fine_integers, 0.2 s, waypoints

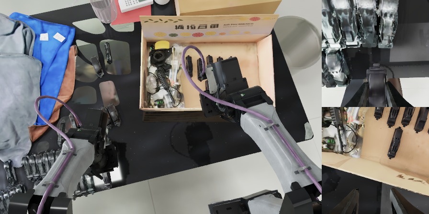R 321 -187 167, 34 9 -94, 9 -99 -6, 34. L 208 153 72, -16 -1 -99, 2 -100 1, 17. Camera 96 5 1005, 27 -6 -96, -21 -98 0
32059,-18679,16683,-30125,-1187,-5354,3354,20821,15278,7156,31238,354,-2451,1678

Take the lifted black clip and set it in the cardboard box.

28700,-14764,18940,-27982,-5510,-7054,3388,21557,13406,13036,30920,3416,-2813,1342
